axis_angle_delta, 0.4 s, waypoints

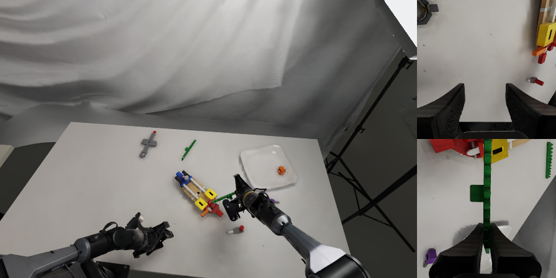R 328 -145 130, 59 18 -79, 64 49 59, 7. L 145 117 71, 29 -52 -81, 52 -62 58, 50. Camera -70 -37 919, 64 3 -77, 9 -100 3

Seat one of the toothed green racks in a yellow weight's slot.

right position: 0.6 1.7 1.5; rotation: -0.21 -0.62 0.76 6.9; gripper: 0.0
left position: 0.6 -0.8 0.8; rotation: -0.46 0.56 0.69 6.5; gripper: 5.0
